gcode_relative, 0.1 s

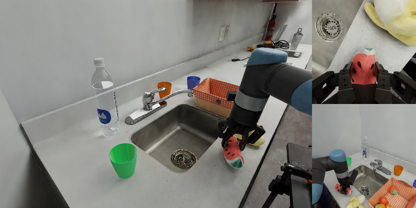R 330 -3 40, 6 3 -100, -86 -51 -7, 39. Camera 230 463 429, 60 -63 -50, -73 -69 -1

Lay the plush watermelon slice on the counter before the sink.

G91 G1 X0.6 Y0.3 Z0.7 A-0.1 B-0.2 C-0.1 S7.2
